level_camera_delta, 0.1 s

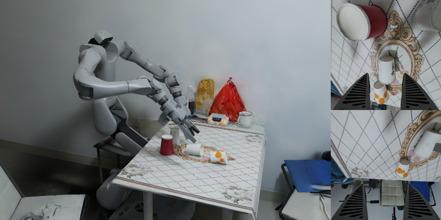R 159 684 1477, 68 71 -17, 24 0 97, 109. L 145 769 1667, 30 89 -35, 42 21 88, 88. Camera 878, 0 34 94, 100 0 0

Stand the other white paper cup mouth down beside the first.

R500500500500500500502 L503505498500500500501
